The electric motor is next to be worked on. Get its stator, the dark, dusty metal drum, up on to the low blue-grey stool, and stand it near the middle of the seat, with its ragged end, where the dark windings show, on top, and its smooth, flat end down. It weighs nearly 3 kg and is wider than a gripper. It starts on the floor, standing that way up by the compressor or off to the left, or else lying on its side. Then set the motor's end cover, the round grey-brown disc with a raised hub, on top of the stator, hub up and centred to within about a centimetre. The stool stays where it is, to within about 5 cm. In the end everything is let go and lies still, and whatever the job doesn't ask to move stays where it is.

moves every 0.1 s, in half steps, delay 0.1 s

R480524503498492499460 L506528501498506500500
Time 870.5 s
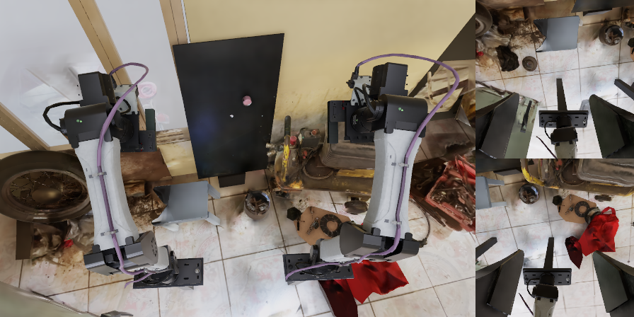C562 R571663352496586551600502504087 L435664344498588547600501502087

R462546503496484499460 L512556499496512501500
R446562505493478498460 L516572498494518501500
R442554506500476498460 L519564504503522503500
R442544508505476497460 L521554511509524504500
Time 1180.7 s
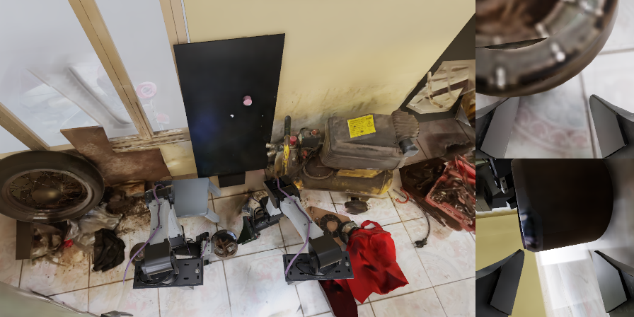C562 R503838320409526468522596516086 L471850309582558503503500400087

L503488520
L502488518
L502488518
L502488516
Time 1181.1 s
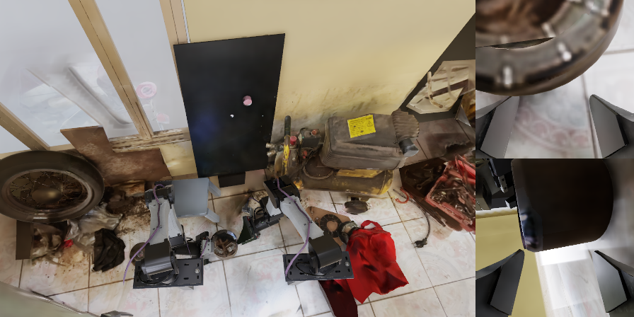C562 R503838320409526468522596516086 L471850311582558503504500400087

L502490510
L504494501
L505498495
L502498493
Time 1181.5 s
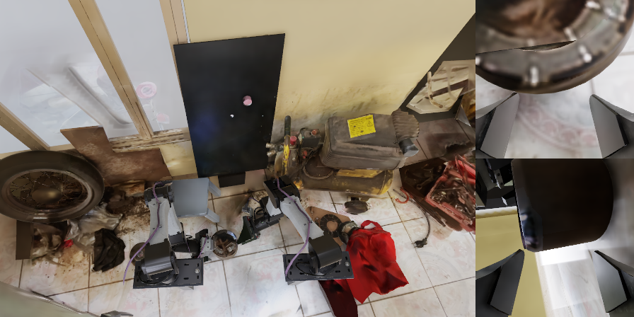C562 R503838320409526468522596516086 L471849313582556504505501400087

L501500496
L501500496
L501500496
L501500496
L501500496
L501500496
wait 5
R520504499501504494500 L507498504504502491500
R539506499502508489500 L513494509506504484500
R539506499502508489500 L513494511508504484500
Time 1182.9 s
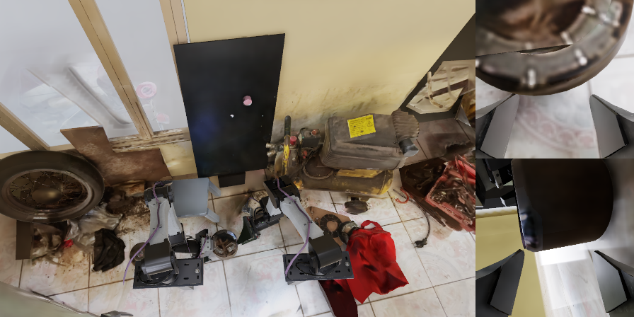C562 R504838320409527468522596516086 L472848312584555504505500400087

R538514505503510485495 L518494514511504485500
R530518513508510484495 L522494507509502486500
R522518515509508486500 L520496505507502488500
R517518527513508487495 L522500507510504489500
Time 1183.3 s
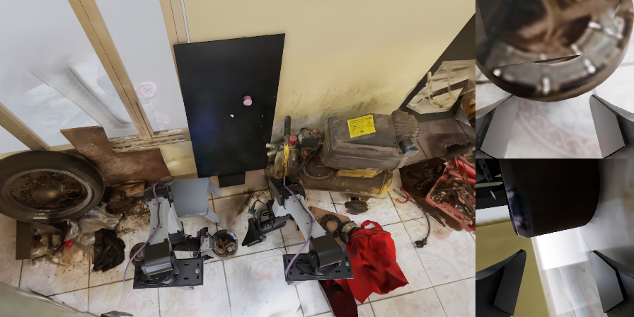C562 R510840318409532473529595513082 L474846315588548505504503400087

R511518536514508490495 L522504507510504491500
R507516539515508492500 L519508510511504493500
R503512536513506493494 L520510507509502496500
R499510531511506493495 L522512505507500496500
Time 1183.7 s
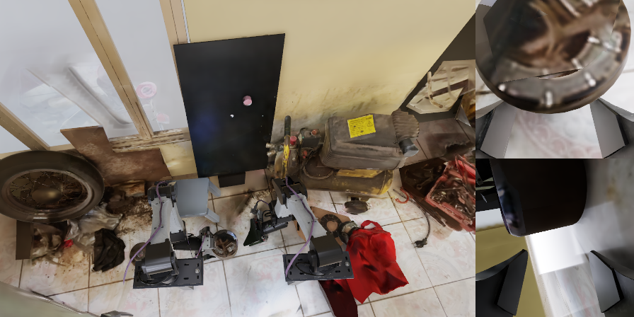C562 R512842320409535477532593516076 L476845316589546504502505400087

R498508525507504496500 L520512499505500497500
R496506519507502496500 L520510497505500497500
R494506516505500497500 L521508495507498496500
R495506514505500497500 L519508495507500496500
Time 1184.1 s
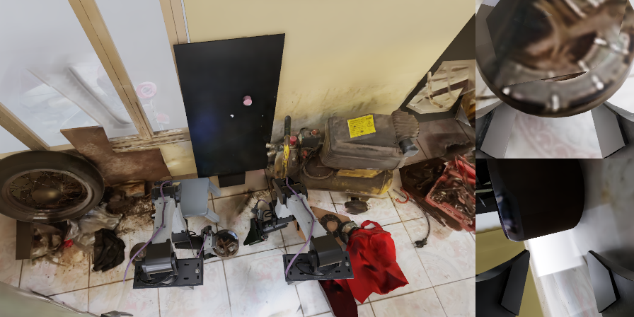C562 R512842320409536478533593516072 L478846316589546504502503400087

R497506515505500497500 L515508494507500496500
R497504513505500497500 L511506495507500496500
R499504513 L509506496507500496500
R497506513 L509506494509502496500
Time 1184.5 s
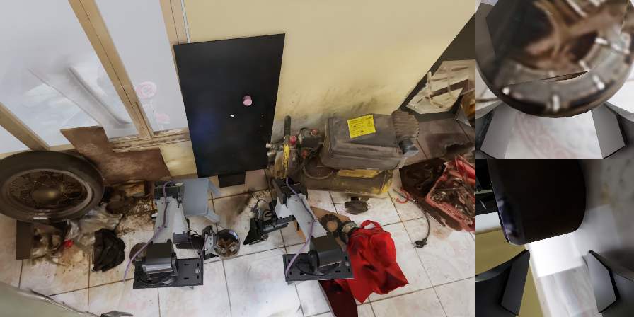C562 R512842321409536479533593516072 L479846316589546504503503400087

R497506513505500497500 L509506494510502498500
R497504513 L507504496508502498500
R498502509 L507504496506502499500
R498500507 L505502495
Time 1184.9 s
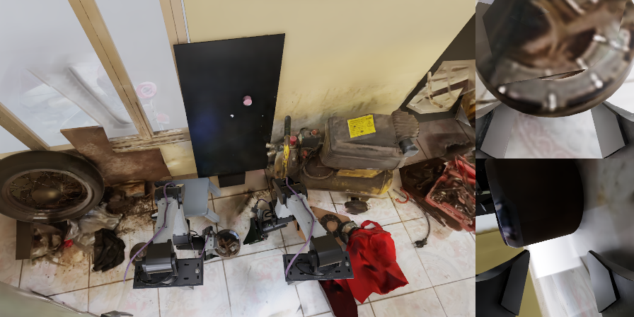C562 R512843321410538479534592517072 L480846316589545505503506400087

R498498507 L503502495
R498498507 L503502495
R499498504 L503502495
L501502496
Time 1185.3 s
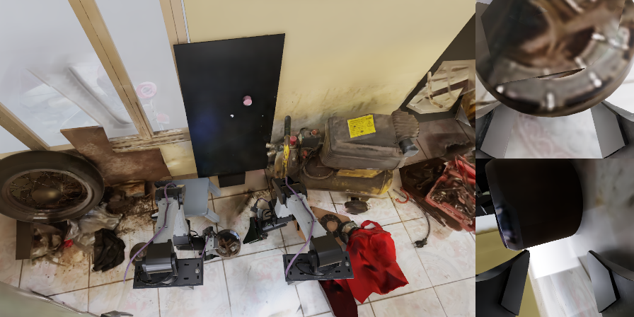C562 R511843322410538479535592519072 L480847316589545506503508400087

L501500496
L501500496
hold
L501500496
hold
L501500496
R491504496 L501500496
R480506493 L501500496
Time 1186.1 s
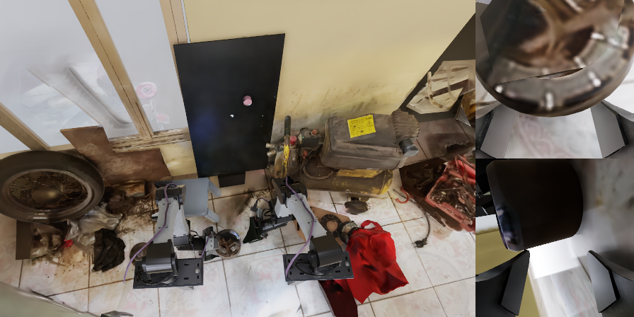C562 R511843323410538480535592519072 L480847316589545506503508400087

R462494497500496510500 L520484487497502488500
R452482499501494520500 L538468480497504480500
R457474508503496520500 L549452474496506468500
R452468514507494519500 L558436469495508454500
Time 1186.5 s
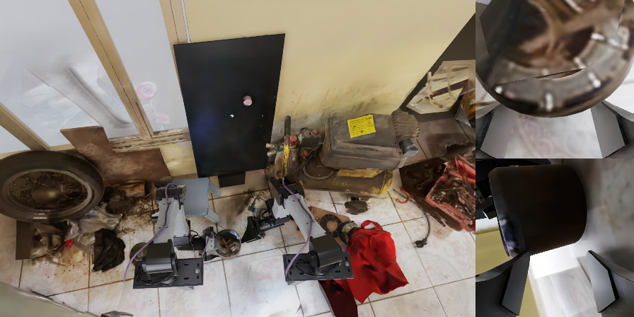C562 R508843323410538480534592519071 L480847316588546507503508400087

R446458515510490524500 L566420468498512441500
R440448517511486530500 L576406467500514430500
R440454508507482529500 L572404472499512428500
R439460504505480528500 L567404478501508426500
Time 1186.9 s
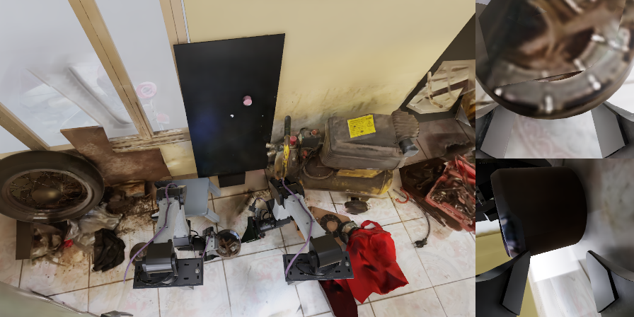C562 R508842323409537482534592519070 L480847316589546506503508400087

R439466502504478526508 L563398481500504424500
R437470503504476524508 L560394483500500422500
R432470508504474524513 L558394484497496420500
R427470514506474523509 L556392484495494421500
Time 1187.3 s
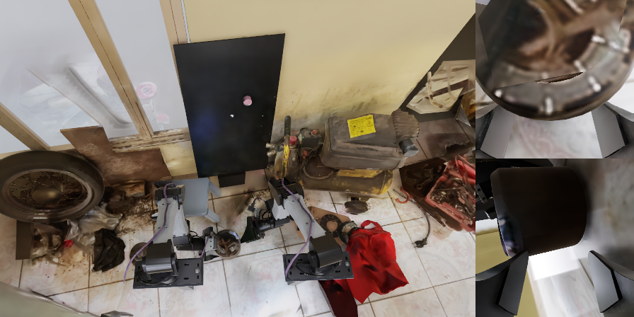C562 R508842323409537479533592519077 L480846316590544506502508400087

R421466513506474523508 L554390485498494422500
R500500500500500500500 L500500500500500500500
R500500500500500500500 L500500500500500500500
R491496498499496506500 L508506500
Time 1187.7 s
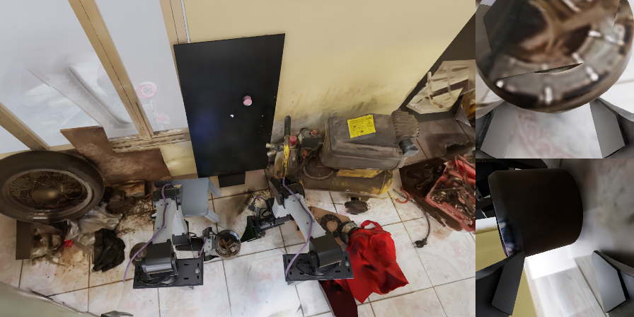C562 R509843324410539480535592520085 L480846316591541505501509400087

R488496493499494506500 L506506501
R491496498499496506500 L506504501
R491496498499496506500 L506504499
R491496498499496506500 L506504499
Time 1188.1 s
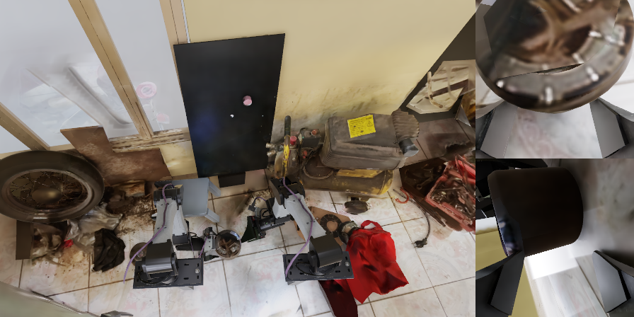C562 R509843324410539479535592520086 L480846316591541505501508400087

R491496498499496506500 L506504499
R491496498499496506500 L506504499
R491496498499496506500 L506504499
R493496496499498506500 L506504499
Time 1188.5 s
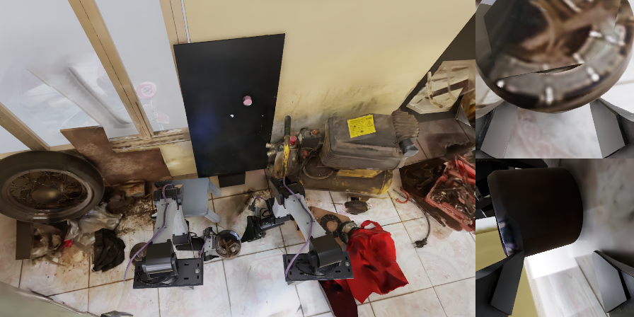C562 R509843324410539479535592520086 L480846316591541505501508400087

R493496496499498506500 L504504499
R493496496499498504500 L504504499
R493496496499498504500 L506504499
R508494490499498504493 L492506500499498504500
R520494487500498502493 L484510500496496509500
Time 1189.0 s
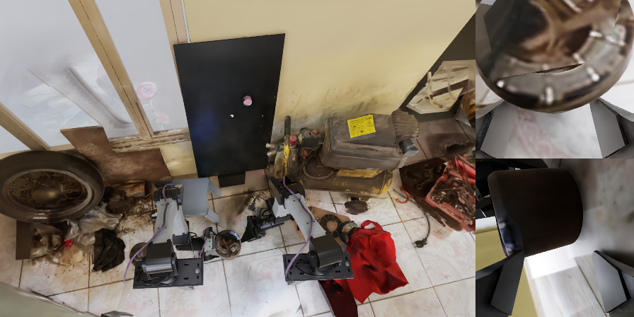C562 R509843324410538479534592521084 L480846316591541505501508400087

R529494483 L478510501497496513500
R532494478498500499492 L477512497494496516500
R531492476496502499492 L478514493492496518500
R526492481496502499495 L478514493492496518500
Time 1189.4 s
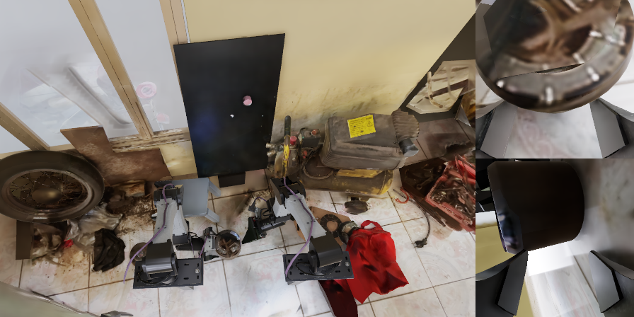C562 R511843323410538478533591524072 L480847316591542504501508400087

R517494484496502499500 L483514498494494516500
R508496490496504499500 L492514500494494516500
R502498491495504497500 L496514501493494514500
R498498492496504499500 L499512502495496514500
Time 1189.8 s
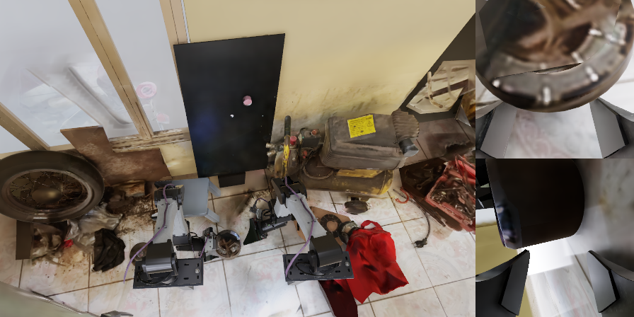C562 R511843321410538477533591524072 L480847316590544505502507400087

R495500497 L502510500495496512500
R497500497 L500510498496496509500
R501500494 L496510499498496509500
R505500495 L491508498498494509500
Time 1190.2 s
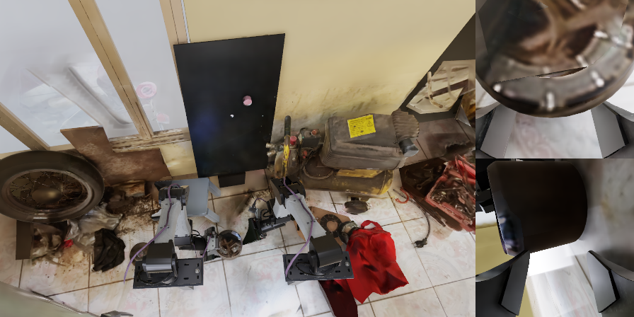C562 R510843322410538478533592523072 L482847316589545503501506400087

R506500492 L491508498498494509500
R506500492 L491508498499496506500
R506500492 L491508498499496506500
R506500492 L491508498499496506500
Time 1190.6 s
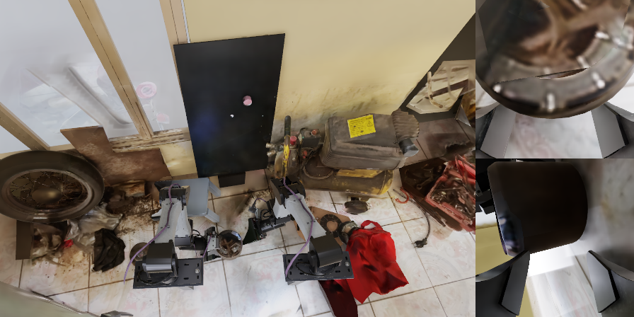C562 R510843322410538478533591523072 L482847316589546504502505400087

R505500495 L492508500499496506500
R504500493 L491508498499498506500
R502500493 L494506499
R503500495 L495504497
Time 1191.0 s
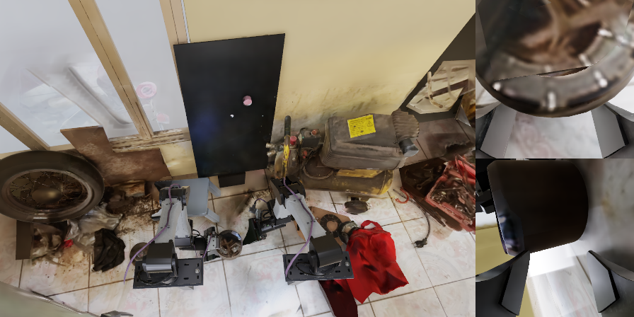C562 R510843321410538478533592522072 L481848316588548505502505400087

L497502497
hold
hold
hold
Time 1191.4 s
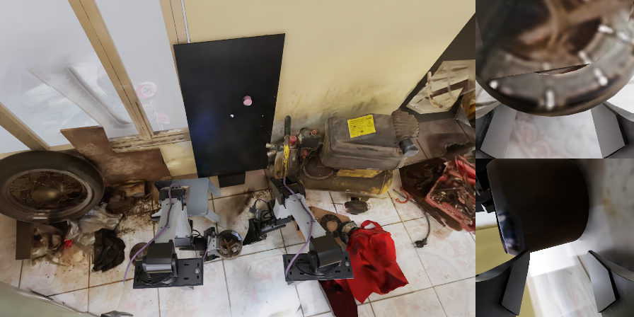C562 R510843321410538478533592522072 L481848316587549505502505400087

R504500499 L504500499
R508500500 L506498501
R508500500 L509498502
R510500498 L509498502
R507500494 L509498502
R504500493 L505500503
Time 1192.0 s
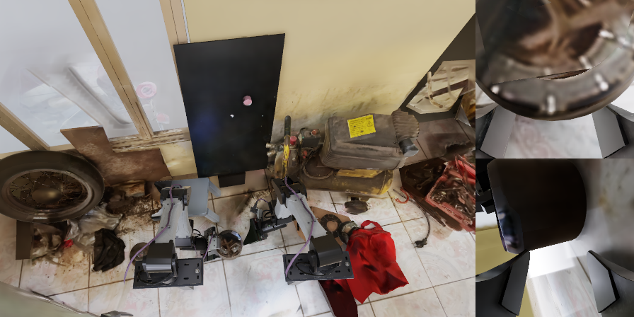C562 R512843321410538479533592523072 L482848316587549505503505400087

R502500491 L504500501
R502500493 L504500501
R502500493 L504500501
R503500495 L503498503
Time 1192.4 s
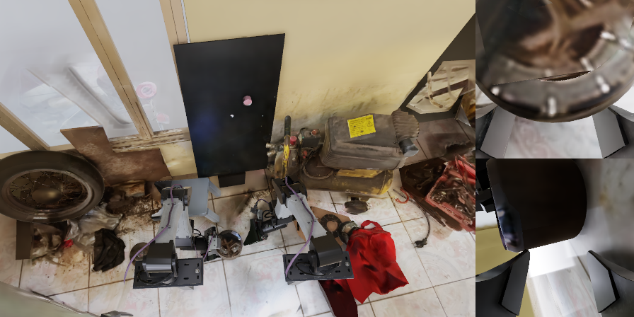C562 R512843320410538478533592522072 L482848316587549505503504400087

L503498503
L503498503
L503498503
L503498503
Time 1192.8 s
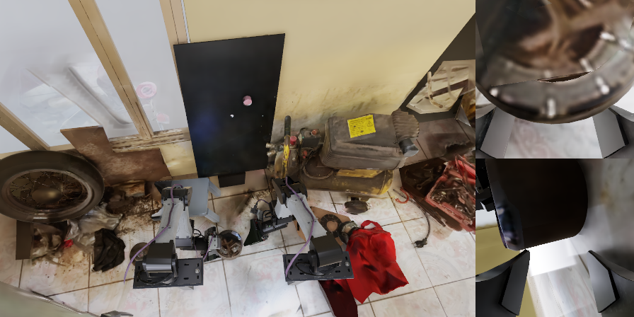C562 R512843320410538478533592522072 L482848316587549505503504400087

hold
hold
R491502498500504500500
R483504496500508500500
R469496501499506504500 L514486499504502493500
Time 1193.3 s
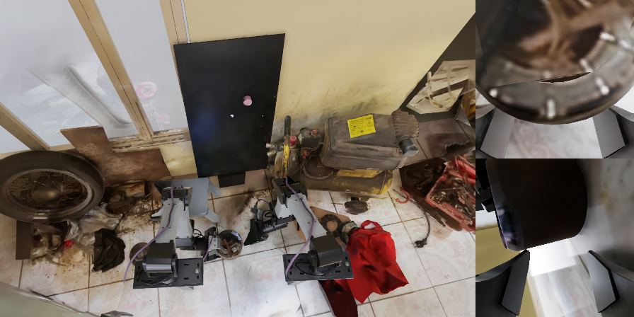C562 R512843322410538480534592521072 L482848316587549504503504400087

R460488506500502510500 L526476496507506486500
R459482508503496512500 L534462488506508474500
R458476512505494511500 L541448482505512462500
R449464510504488516500 L545436481507512451500
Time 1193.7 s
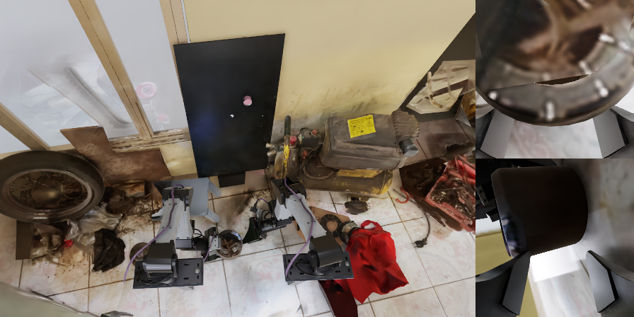C562 R510842322409537482534592519070 L482848316586550505504505400087

R437454513505484521500 L549426480507514443500
R438458507503482522500 L547422482508512438500
R439462502501482522500 L546420487509510436500
R441468504503484522500 L547414489506508433500
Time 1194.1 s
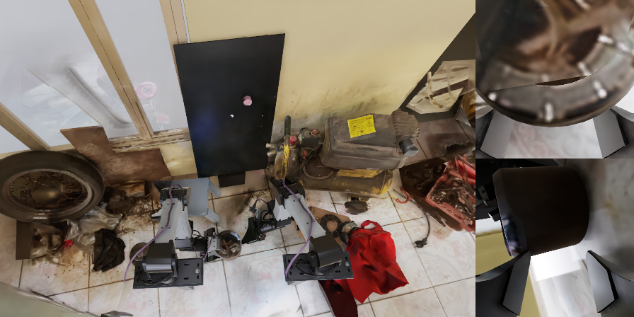C562 R508842321409536480533593517070 L481848315587548505503506400087

R440474506505484519500 L547410489506504431500
R439476511504482517507 L545406489503500429500
R437478513504482516507 L545404489502496430500
R430474517511476518511 L543402490500494432500
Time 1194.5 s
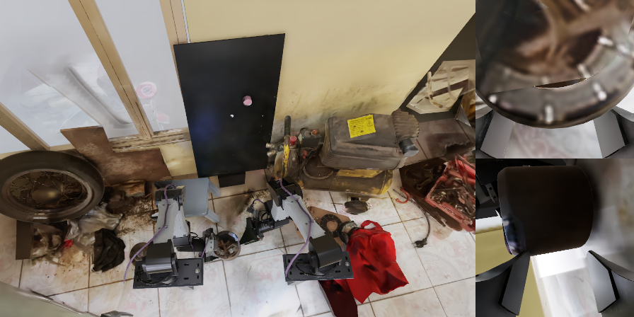C562 R506840321408532477529594516073 L480848315589545505502507400087

R423468521514472517507 L543400490498490433500
R421468515514470517509 L540400488497486435500
R422470511514470515505 L538402487493482438500
R423474506512470514500 L537404483487480439500
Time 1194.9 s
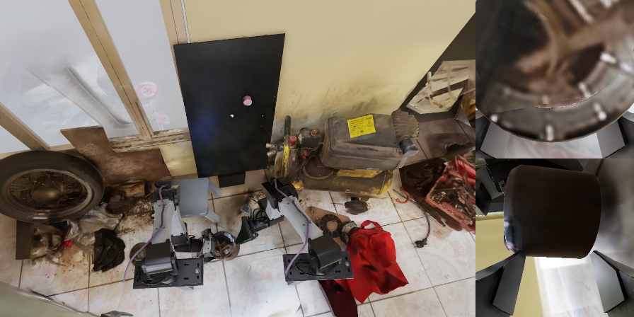C562 R500837320408524469519597517084 L478847315591541505501511401087

R428480499509472510500 L536406479482480443500
R435490501514476505500 L536404479478476442500
R439498502517480504500 L536402479473474441500
R448482488513480513500 L539400491479472437500
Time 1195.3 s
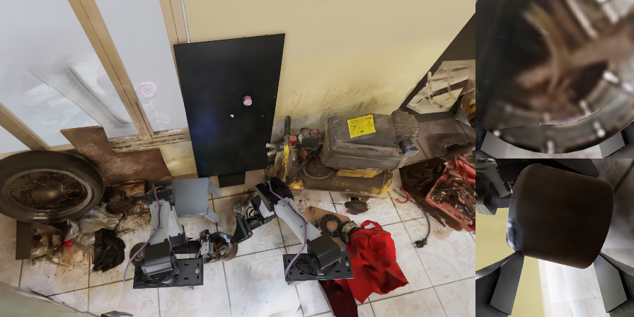C562 R495835320410519461514598517087 L476846314591541508504511401087

R456464472510478522500 L542398502484472434500
R464452455508474531500 L541392515489470431500
R471438441504472540500 L540388527495468429500
R466440446512470542500 L536388528495466429500
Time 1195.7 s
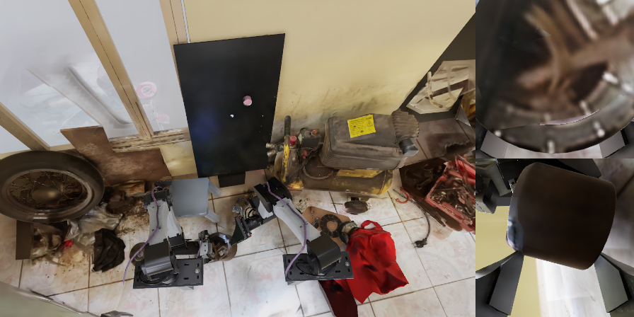C562 R494835318410518459510597521088 L476846313591540509505512401087

R461440456520470547500 L534386529500464430500
R458442461524468550500 L530384532499462428500
R500500500500500500500 L500500500500500500500
R500500500500500500500 L500500500500500500500
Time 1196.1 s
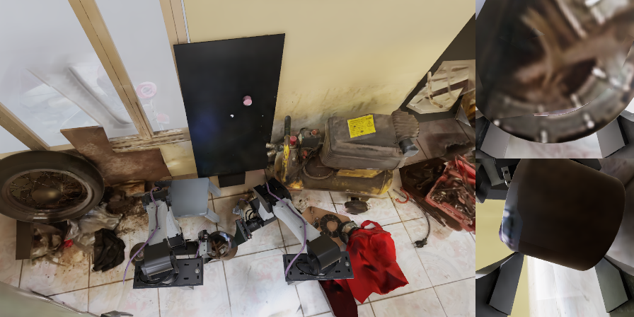C562 R495836316411520459508595530088 L476845314592538512509512401087

R500494502492502500500 L502496501
R496492501 L502494501
R493490504 L502494501
R491490504 L502494501
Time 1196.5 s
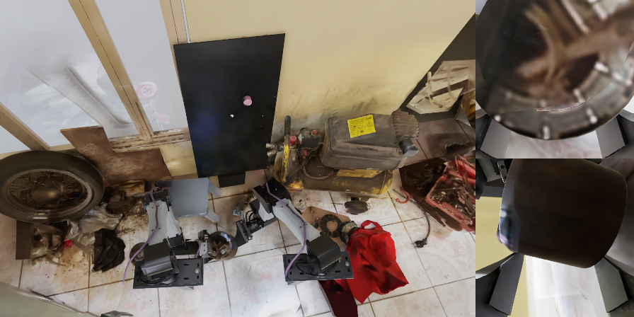C562 R496837316411521459510596527088 L476845314592539512507513401087

R491490504 L502494501
R472462505491492513500 L511474512504494485500
R454436505485484522500 L521454520510490473500
R440432506492480527500 L524436521505482462500
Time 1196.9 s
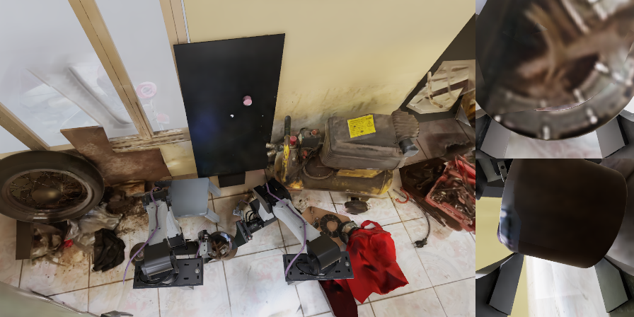C562 R495836316411520459510596526088 L476845314591539512508513401087

R425430506503474530500 L526418521498476451500
R437430503516474541500 L525408517488470443500
R452432505529476553500 L526400514481466437500
R462436505538478557500 L529392507471462431500
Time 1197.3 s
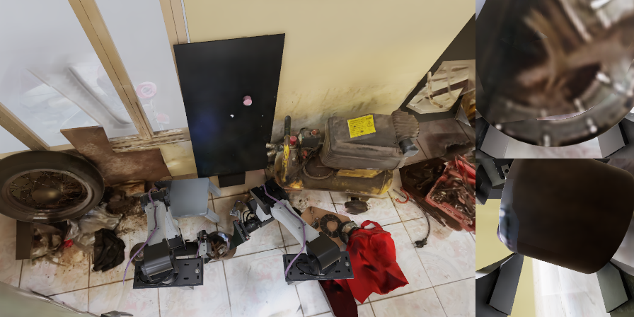C562 R492835315412519456508596525088 L474845315591539516512512402087

R470438497541478560500 L531384499462458427500
R477440491541478558500 L531380499460458427500
R479442491538478557500 L529378501460458427500
R477438491540478556500 L530378505467458432500
